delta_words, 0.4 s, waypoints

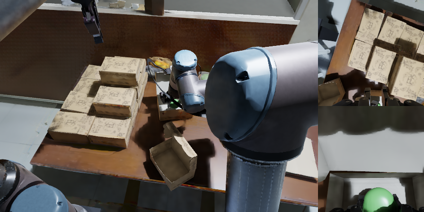R 60 711 656, -6 96 27, 99 3 13, 45. L -184 340 587, 7 100 1, -19 0 98, 20. Camera 764, -1 74 67, 100 1 0

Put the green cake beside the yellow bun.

R right 87 up 167 away 35 tipaway 0 close 1 L right 0 close 1
